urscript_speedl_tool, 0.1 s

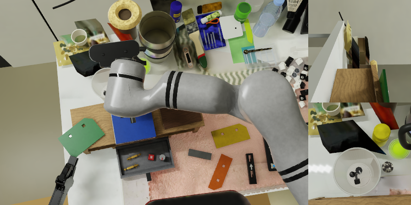R -66 829 237, -6 98 19, 98 3 18, 39. L -212 897 90, 31 1 95, 1 -100 1, 14. Camera 989, 0 96 27, 100 0 0

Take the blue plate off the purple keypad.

speedl(in_tool([0.000, 0.000, 0.000, 0.00, 0.00, 0.00]), a=5) # right
rq_move(95) # right
speedl(in_tool([-0.009, 0.009, -0.089, 0.00, 0.00, 0.00]), a=5) # left
rq_move(194) # left
